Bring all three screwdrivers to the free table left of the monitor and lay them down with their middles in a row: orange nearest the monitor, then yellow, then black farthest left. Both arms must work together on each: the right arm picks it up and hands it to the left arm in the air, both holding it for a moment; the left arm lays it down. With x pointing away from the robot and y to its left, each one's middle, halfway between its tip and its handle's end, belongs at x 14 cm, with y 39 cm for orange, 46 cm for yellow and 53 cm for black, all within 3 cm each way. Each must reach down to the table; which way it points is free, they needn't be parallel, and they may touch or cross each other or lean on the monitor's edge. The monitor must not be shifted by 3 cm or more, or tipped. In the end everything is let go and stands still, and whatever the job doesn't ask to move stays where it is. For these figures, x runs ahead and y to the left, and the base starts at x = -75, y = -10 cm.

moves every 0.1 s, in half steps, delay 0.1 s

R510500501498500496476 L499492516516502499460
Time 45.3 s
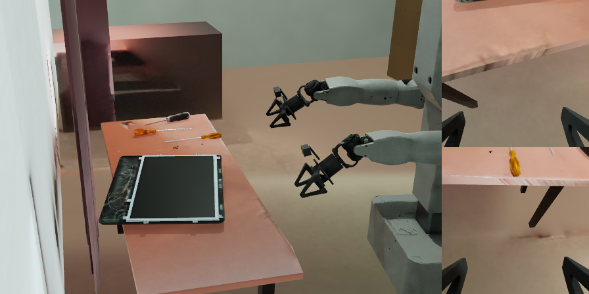C523 R546698785419558502490484598089e698671788 L559702641423563488495513599089e709671659 E500544

R516498501496498494475 L498482532532504498460
R522500502497498492486 L495476540538502497474
R524500504497498492500 L494476548538502497494
R524502506497498492500 L492476552540504497500
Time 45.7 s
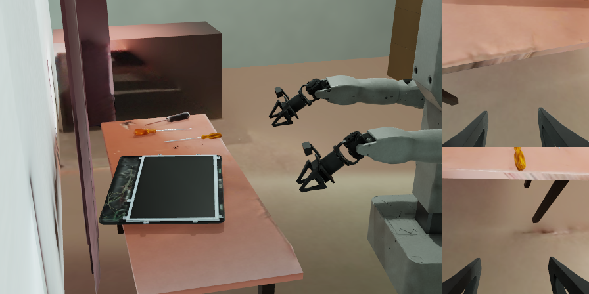C523 R549698784422563499488486598063e700671789 L560700647424565503496490599047e708671662 E500544

R524500506499498492500 L490470547540504499500
R524500506499498492500 L491470541538504499500
R524500504497498492500 L493472544538504499500e483500509
R524500504497498492500 L492474548538504499500e486500505
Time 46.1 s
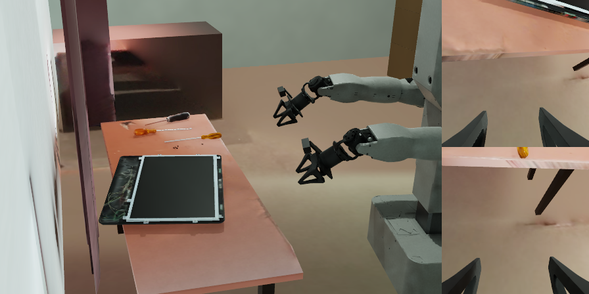C523 R554698784426567497486488598063e702671791 L560695655425562523498463593047e706672667 E500544

R524500504497498492500 L493474544538504499500
R524500504497498492500 L493474538536504497500
R524500504497498492500 L491472543538504497500e496498452
R524500504497498492500 L494476546538508497500
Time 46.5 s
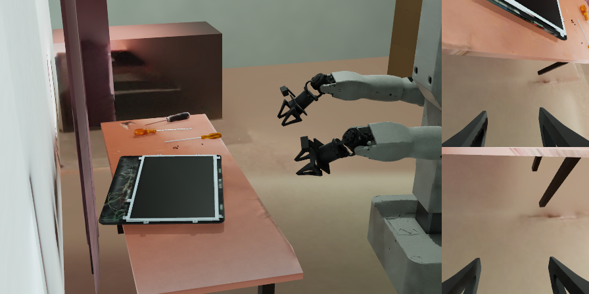C523 R558698785429571496484490598063e704670793 L559690664426555539499442581047e705672667 E500544

R524500504497498492500 L495478518534502497500
R524500506497498492500 L496478528534502497500
R524500504497498492500 L497476540536504499500
R524502506497498492500 L497476542536506499500e493498481
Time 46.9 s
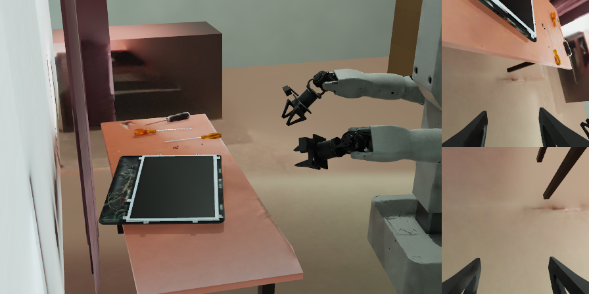C523 R563698785434574492482495598063e706669798 L559685670428543555500421561047e705671660 E500544

R525502512499498490500 L495478540538506497500e491498481
R529500512501496488500e491450650 L493476540536506497500
R531498518501496488500e490448636 L492476527534502499500
R525500516501498490500e492456606 L494482522522502500500e495498482
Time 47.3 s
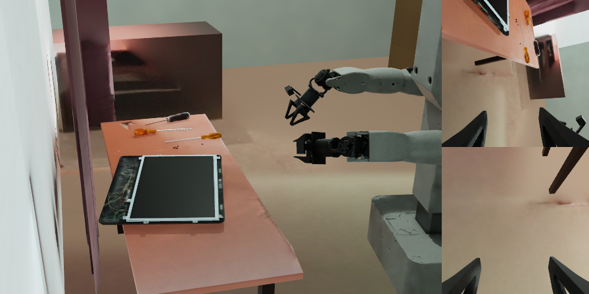C523 R567698785437577490481498598063e706665814 L559681677430528566499408539047e704671658 E500544

R523502514501498492500e494466576 L496486528520502500500e498498476
R517500509500496494500 L498488524520504498500
R513498507 L495488508520502498500
R508498499e493482534 L495492512514502499500e497496466
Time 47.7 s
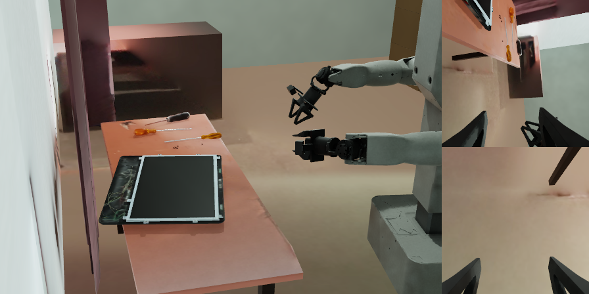C523 R570698788440580490480497598063e706660826 L559678681431520570499404527047e704671657 E500544

R510502499498500496500e491476543 L494488520514502501500e498494452
R506498506 L497492514510504499500
R501492514500500498500 L492490493510500499500
R506496504e489476537 L493486508514500501500e495494463
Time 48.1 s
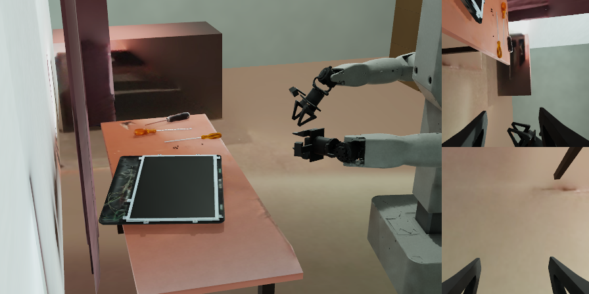C523 R573700787443581489479499598063e706657831 L559677684432514572498402518047e704670652 E500544

R508498501498498496500e484470547 L496486522516502501500e496490454
R504498506 L499494512508504499500
R493492512 L491496483
R494492506e491492513 L492492495e493496481
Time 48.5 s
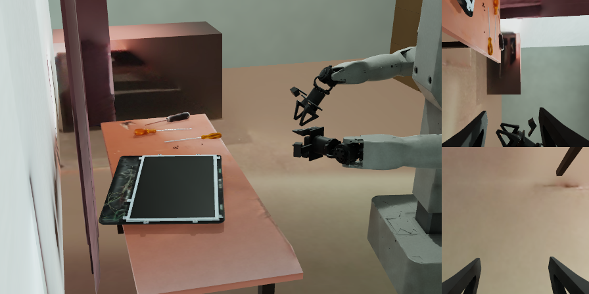C523 R575700787445583488478500598063e704653837 L559676687433509574498400510047e704669647 E500544

R498496500e493492512 L496494504e495496484
L498496504
R496496502 L494494494
R496496502 L496496502
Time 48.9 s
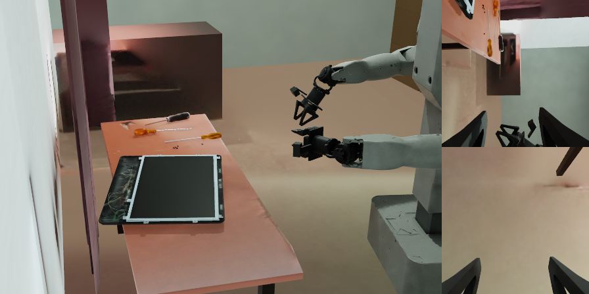C523 R575700787445583487478501598063e704653837 L559675687433508573498400509047e704669646 E500544

L500498504
hold
hold
hold
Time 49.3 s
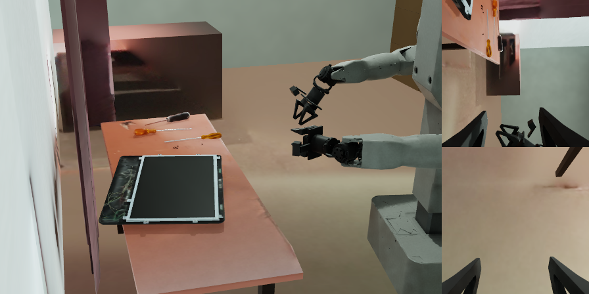C523 R575699787445583487478500598063e703652838 L558675687433508574498400509047e703669645 E500544

B505500500
B510500500
B515500500
B518500500
B520500500
B520500500
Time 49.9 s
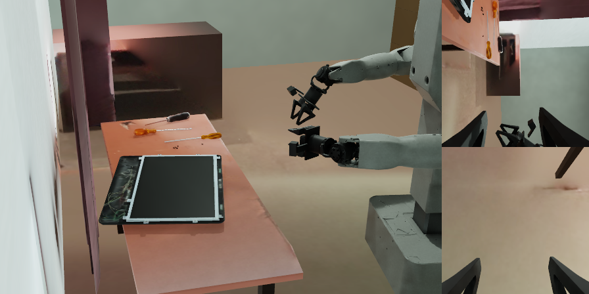C523 R571699787445583487478501598063e700652837 L555675687433508574498400509047e700669645 E500544

B520500500
B520500500
B520500500
B520500500
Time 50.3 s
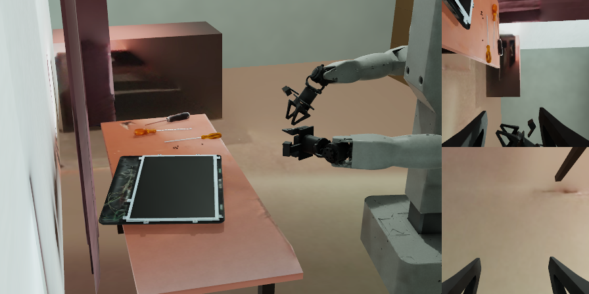C523 R566699786445583487478501598063e695652837 L550675687433508574498400509047e695669645 E500544

B520500500
B520500500
B520500500
B520500500
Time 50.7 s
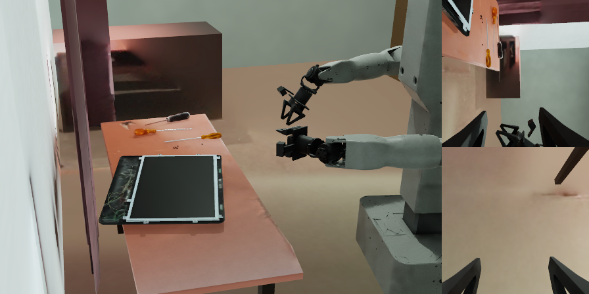C523 R561699786445583487478501598063e690652837 L545675686433508574498400509047e690669644 E500544

B520500500
B520500500
B520500500
B520500500
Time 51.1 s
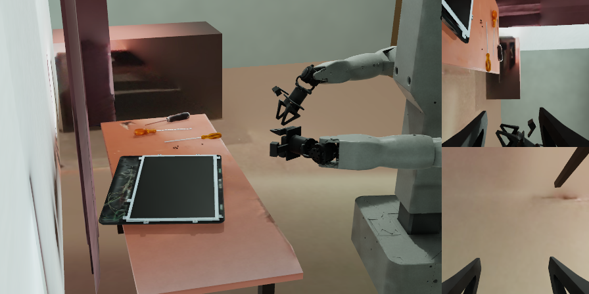C523 R556699786445583487478501598063e685652836 L539675686433508574498400509047e685669644 E500544

B520500500
B520500500
B520500500
B520500500
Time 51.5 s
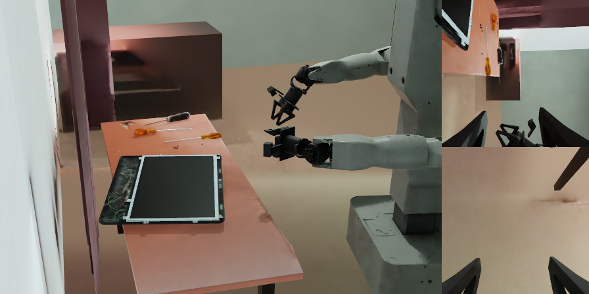C523 R551699785445583487478501598063e680652836 L534675685433508574498400509047e680669643 E500544

B520500500
B520500500
B520500500
B520500500
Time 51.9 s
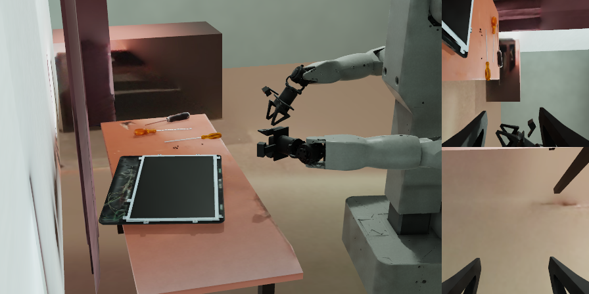C523 R546699785445583487478501598063e675652836 L529675685433508574498400509048e674669643 E500544

B520500500
B520500500
B520500500
B520500500
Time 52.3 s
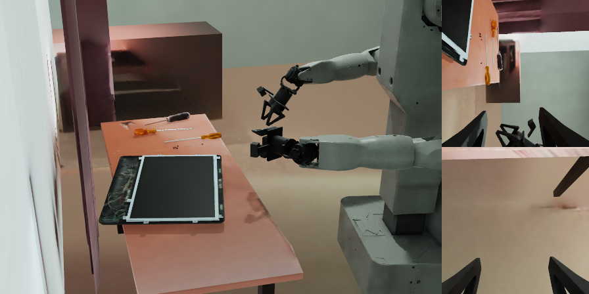C523 R541699784445583487478501598063e670652835 L525675685433508574498400509047e670669643 E500544

B520500500
B520500500
B520500500
B520500500
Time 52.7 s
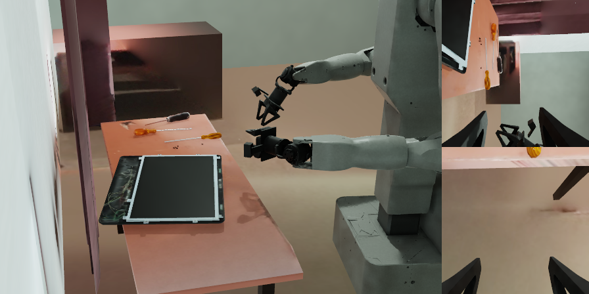C523 R535699784445583487478501598063e665652835 L519675684433508574498400509048e664669642 E500544

B520500500
B520500500
B520500500
B520500500
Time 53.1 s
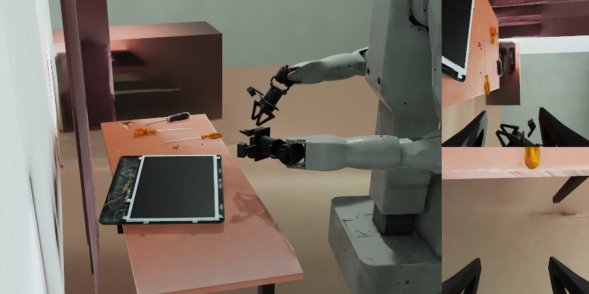C523 R531699784445583487478501598063e660652834 L515675684433508574498400509047e660669642 E500544

B520500500
B520500500
B520500500
B520500500
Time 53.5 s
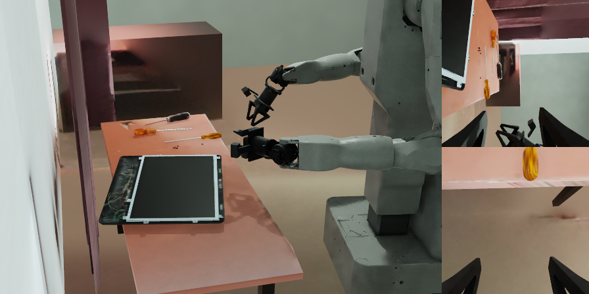C523 R526699783445583487478501598063e655652834 L510675684433508574498400509047e655669642 E500544

B520500500
B521500500
B521500500
B521500500
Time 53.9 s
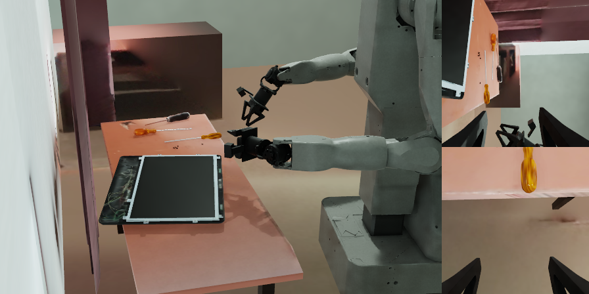C523 R521699783445583487478501598063e650652834 L505675683433508574498400509048e650669641 E500544

B520500501
B520500500
B520500500
B520500500
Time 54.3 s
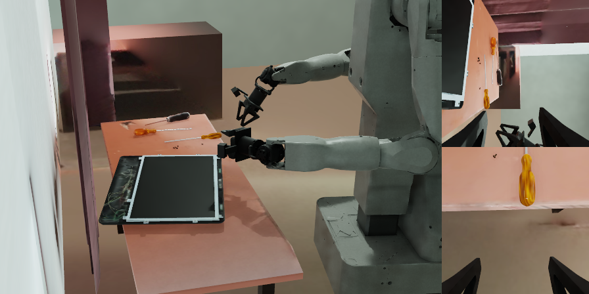C523 R516699783445583487478501598063e645652833 L500675683433508574498400509048e645669641 E500544

B520500500
B520499500
B520499500
B520499500
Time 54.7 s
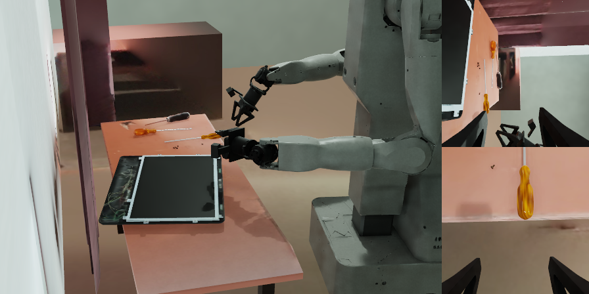C523 R510699782445583487478501598063e639652833 L494675682433508574498400509048e639669640 E500544

B520499500
B520499500
B520499500
B520499500
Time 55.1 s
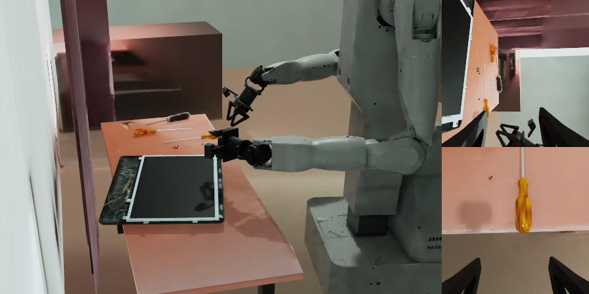C523 R505699782445583487478501598063e634652832 L489675682433508574498400509048e634669640 E500544

B520499500
B520499500
B520499500
B520499500
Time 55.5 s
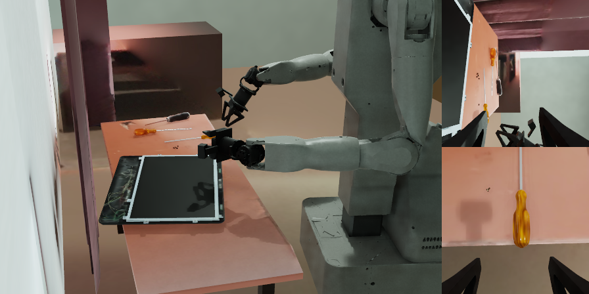C523 R500699781445583487478501598063e629652832 L484675682433508574498400509048e629669640 E500544

B520499500
B520499500
B520499500
B520499500
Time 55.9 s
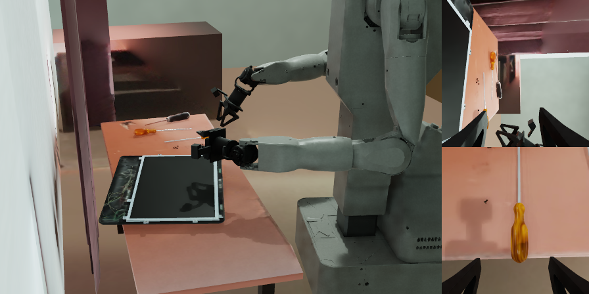C523 R496699781445583487478501598063e625652832 L479675681433508574498400509048e625669639 E500544

B520499500
B515499500
B510499500
B506499500
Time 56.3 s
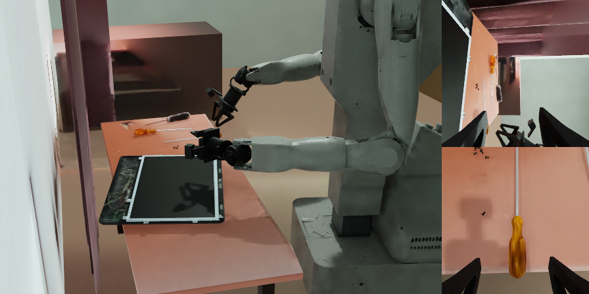C523 R491699781445583487478501598063e620652831 L475675681433508574498400509048e620669639 E500544

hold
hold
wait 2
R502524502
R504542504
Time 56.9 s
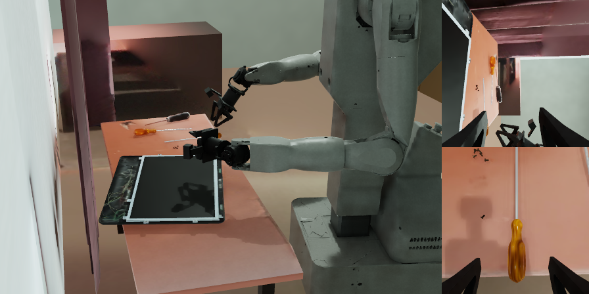C523 R490699780444582487479501598063e619652832 L474675681433508574498400509048e619669639 E500544

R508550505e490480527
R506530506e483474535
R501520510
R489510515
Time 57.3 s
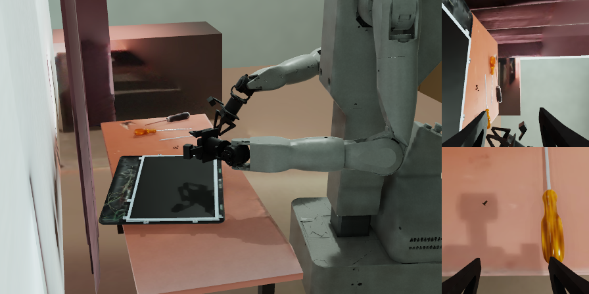C523 R493708779446583486478502597063e618649835 L474675681433508574498400509048e619669639 E500544

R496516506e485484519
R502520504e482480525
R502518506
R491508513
